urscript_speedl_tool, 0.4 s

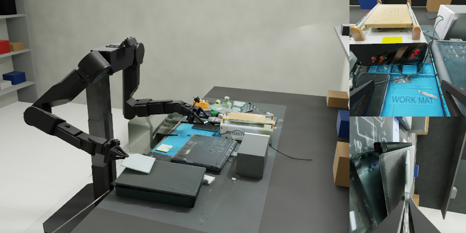R -219 725 1461, 94 22 -26, 21 -98 -7, 5. L 171 733 1954, 87 39 -32, -34 -2 -94, 99. Camera 826, 0 34 94, 100 0 0

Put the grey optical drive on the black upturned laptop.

speedl(in_tool([0.007, 0.036, -0.004, 0.00, 0.01, -0.01]), a=5) # right
rq_move(255) # right
speedl(in_tool([0.000, 0.000, 0.000, 0.00, 0.00, 0.00]), a=5) # left
rq_move(2) # left
